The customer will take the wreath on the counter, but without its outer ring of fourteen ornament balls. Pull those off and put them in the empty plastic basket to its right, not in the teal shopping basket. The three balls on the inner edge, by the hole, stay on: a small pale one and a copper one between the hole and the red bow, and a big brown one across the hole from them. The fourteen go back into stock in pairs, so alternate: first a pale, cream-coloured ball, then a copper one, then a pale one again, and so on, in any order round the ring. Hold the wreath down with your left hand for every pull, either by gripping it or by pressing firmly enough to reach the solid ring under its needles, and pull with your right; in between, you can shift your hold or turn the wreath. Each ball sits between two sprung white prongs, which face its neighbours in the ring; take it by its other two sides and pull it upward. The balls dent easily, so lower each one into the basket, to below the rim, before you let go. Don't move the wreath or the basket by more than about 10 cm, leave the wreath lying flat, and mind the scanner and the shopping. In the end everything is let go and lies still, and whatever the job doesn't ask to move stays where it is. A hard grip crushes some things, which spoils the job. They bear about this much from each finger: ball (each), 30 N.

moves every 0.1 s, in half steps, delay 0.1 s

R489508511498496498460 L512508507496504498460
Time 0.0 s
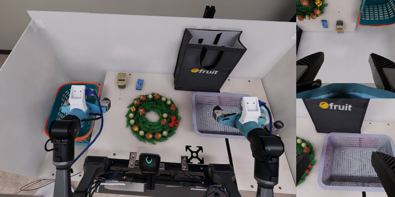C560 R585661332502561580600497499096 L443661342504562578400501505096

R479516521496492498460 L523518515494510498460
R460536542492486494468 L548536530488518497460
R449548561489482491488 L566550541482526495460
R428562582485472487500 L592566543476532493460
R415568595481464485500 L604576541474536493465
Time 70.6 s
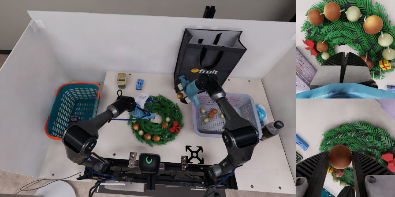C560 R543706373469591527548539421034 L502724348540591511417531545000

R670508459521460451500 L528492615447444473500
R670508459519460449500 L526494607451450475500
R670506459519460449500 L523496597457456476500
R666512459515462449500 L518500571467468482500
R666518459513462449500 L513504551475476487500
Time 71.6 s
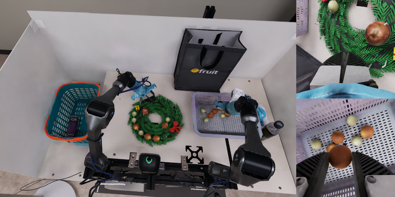C560 R604717356504593536594509466034 L509727380557582497419556485000

R518614495480482495500 L498488500
R512588497488490497500 L498490500
R512570499494494496500 L498492500
R510544499498496496517 L498496500
R510528499498498498517 L500496502
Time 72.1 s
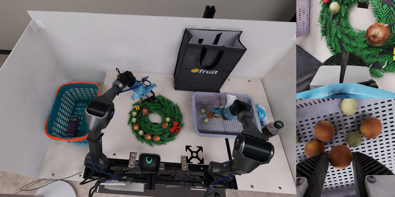C560 R606735355503596527596504474037 L509726379558582496419556484000

R508518498498498498511
R508516496
R508514496
R506514496
R506512496
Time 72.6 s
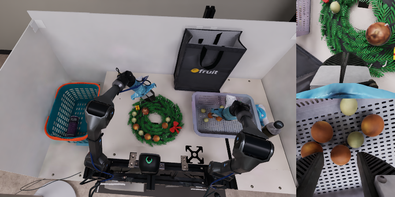C560 R607736355503596527597504475050 L509726380558582496419557484000

R504506496
R504504498
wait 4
R500478500 L498518500
R500456500 L498534500
R496416498500494500500 L498558500
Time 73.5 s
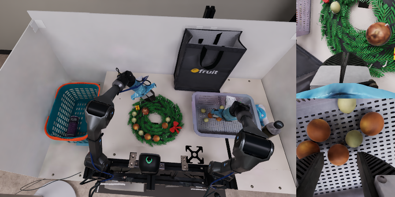C560 R607737354503597526597503475050 L509726379558581496419557484000

R492382502502488500500 L498578498
R468374496502480500500 L498576500
R443384487500476500500 L496566500
R400410473500472500500 L496550500
R370432467498468500500 L496542500
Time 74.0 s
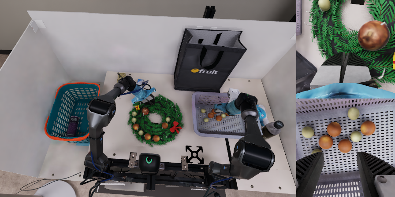C560 R603717354501596526599503486050 L510736379558581496420557484000

R352458460500466500500 L490552493498502506500
R346474458500464502500 L481566485495502510500
R343488454498464502500 L471584477491504514500
R345494452496464500500 L462602470487504521500
R345496450498464500500 L464598470487504519500
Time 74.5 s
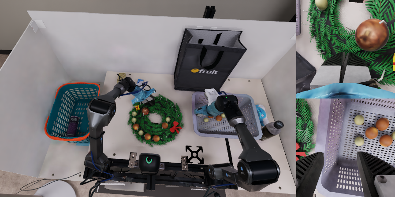C560 R572710347494596526599502514050 L510738379559580496420558485000

R347496452498464500500 L466596472487502519500
R347496452500462500500 L466596472489502519500
R346496456500462500500 L466594472489502519500
R344496460500464500500 L467594474489502519500
R344498464500464500500 L467594474489502519500
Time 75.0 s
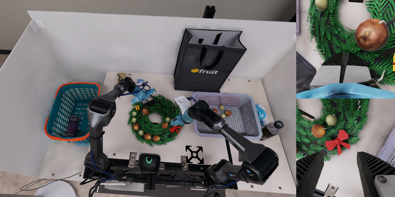C560 R540711337488597522590501543050 L510738379559580496420558485000

R344506466500464500500 L467594474489502519500
R342512466500464500500 L467594474489502519500
R346526470502466502500 L467594474489502519500
R346536474502468504500 L467594474489502519500
R373556487502472504500 L467594474489502519500
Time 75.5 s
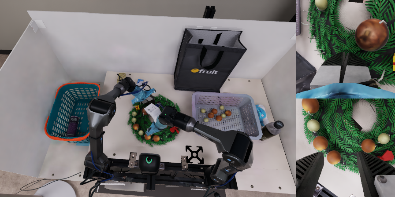C560 R512715330486597518577500564050 L510738379559580496420558485000

R396568495500476504500 L467594476489502519500
R430576504500482504500 L467594476489502519500
R450574509500488504500 L467592476489502519500
R466558508500494504500 L467594474489502519500
R478546505 L467594474489502519500
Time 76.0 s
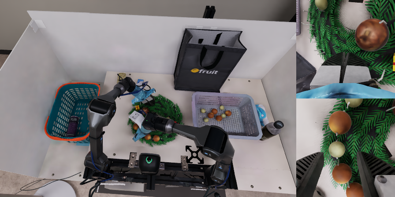C560 R493733330483597515566500575050 L510738379559580496420558485000

R488526501 L467594474489502519500
R492508496 L467594476489502519500
R494500496 L467594476489502519500
R496496496 L467594476489502519500
R496496496 L467594474489502519500
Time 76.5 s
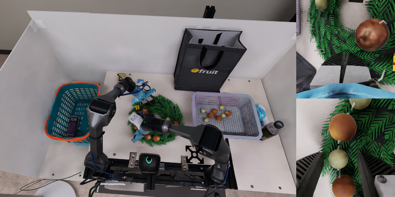C560 R491738331482597515565500576050 L510738379559580496420558485000

R496496496 L467594474489502519500
R496496496 L467594474489502519500
R498498496 L467594476489502519500
R498498498 L467594476489502519500
L467594476489502519500
L467594474489502519500
R496498500500500502494 L467594474489502519500
R492498500502500502494 L467594474489502519500
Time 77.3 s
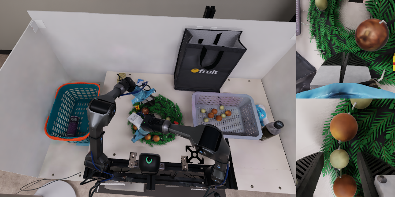C560 R491738330482597515565501576049 L510738379559580496420558485000

R494498500502500502488 L467594476489502519500
R496496502500502500488 L467594476489502519500
R496490500500500500488 L467594474489502519500
R498484500500500500488 L467594474489502519500
R500462500500502500488 L467594474489502519500
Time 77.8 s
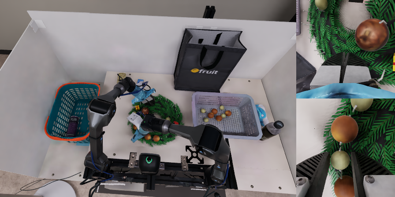C560 R490737331481597515566501576030 L510738379559580496420558485000

R500440500500502498488 L467594476489502519500
R500412500500504500488 L467594476489502519500
R502394500502508502494 L467594474489502519500
R534404500500514500494 L467594474489502519500
R560420505500520498494 L467594476489502519500
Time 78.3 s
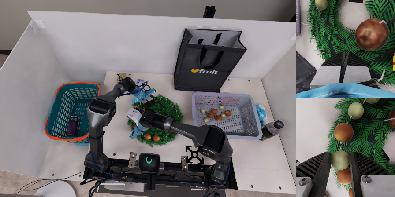C560 R490725331481597516567501574027 L510738379559580496420558485000

R603436515500526498504 L467594476489502519500
R635450525500534498500 L467594476489502519500
R660468530500538496500 L467594474489502519500
R666480529500540496500 L467594474489502519500
R666490527500540496500 L467594474489502519500
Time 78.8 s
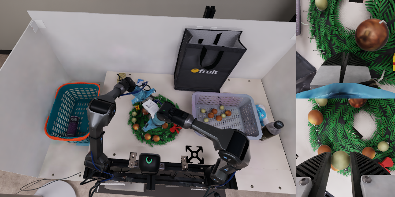C560 R511712335483597519580502560027 L510738379559580496420558485000

R666494525502542496500 L467594476489502519500
R666496525502542496500 L467594476489502519500
R666498525500542496500 L467594474489502519500
R666500525500540496500 L467594474489502519500
R663502522500538498500 L467594476489502519500
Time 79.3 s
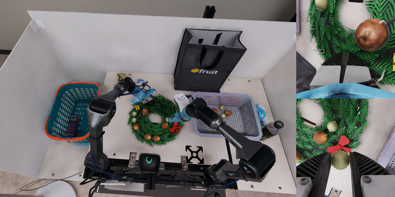C560 R545710342490596525594501533027 L510738379559580496420558485000

R661504518498538498500 L467594476489502519500
R657502518498538498500 L467594476489502519500
R655510520498536500500 L467594474489502519500
R655516518498536500500 L467594474489502519500
R637540517500532500500 L467594474489502519500
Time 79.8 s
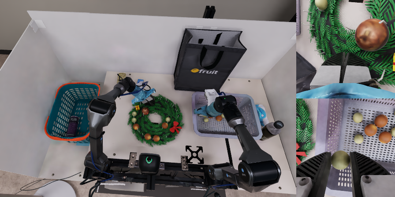C560 R575710347497596526600501507027 L510738379559580496420558485000

R619562518500528500500 L467594476489502519500
R583592514500524500500 L467594476489502519500
R557608509500524500500 L467594476489502519500
R530606504500518500500 L467594474489502519500
R514598503500514500500 L467594474489502519500
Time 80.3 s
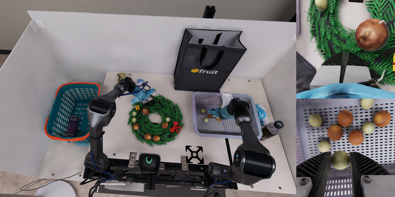C560 R598725350503596526599501486027 L510738379559580496420558485000

R508576504500510500500 L467594474489502519500
R506560502 L467594476489502519500
R504536502500502500517 L467594476489502519500
R504520500500500500517 L467594476489502519500
R504510498500500500511 L465594474489502519500
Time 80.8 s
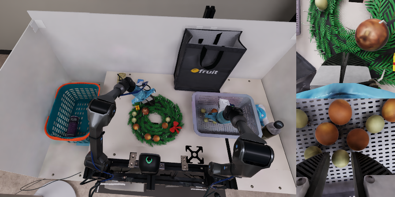C560 R599738350503596527598502481037 L510738379559580496420558485000

R504508498 L467594474489502519500
R502508496 L467594474489502519500
R502506496 L467594476489502519500
R500506496 L467594474489502519500
R500504498 L467594474489502519500
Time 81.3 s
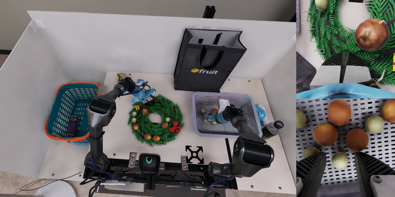C560 R599738350504596527598501481043 L510738379559580496420558485000

L467594476489502519500
L467594476489502519500
L467594474489502519500
L467594474489502519500
R500476500500502500513 L467594474489502519500
R500454500502502500513 L467594476489502519500
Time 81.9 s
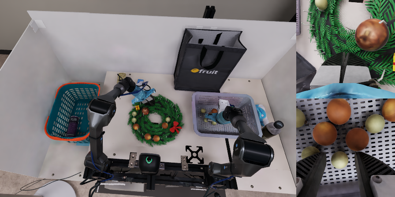C560 R599739350504596526598501481046 L510738379559580496420558485000

R496410498510510501507 L467594476489502519500
R490372503522520503500 L467594476489502519500
R462366494522530509500 L467594474489502519500
R435376483521534515500 L467594474489502519500
R394410465503538528500 L465594474489502519500
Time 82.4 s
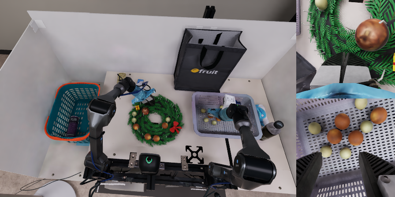C560 R596721350504593535595507470056 L510738379559580496420558485000

R367436455488542537500 L467594476489502519500
R349462448476546543500 L467594476489502519500
R343478444472550547500 L467594474489502519500
R337490442467552550500 L467594474489502519500
R333498443463552550500 L467594474489502519500
